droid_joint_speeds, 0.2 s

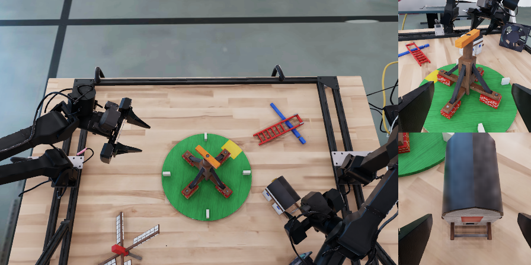R joints 56 94 59 -72 36 118, -118 -263 95, 53 37 -76, 56 -83 -1, 78. L joints 40 46 26 -6 51 20, 55 189 214, -23 -93 -29, -97 24 1, 70. Camera -297 26 1022, 41 0 -91, -1 -100 -1

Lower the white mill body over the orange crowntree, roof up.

[-0.35, -0.03, -0.39, 0.62, 0.09, -0.42, 0.00, 0.00, 0.00, 0.00, 0.00, 0.00, 0.00, 0.12]
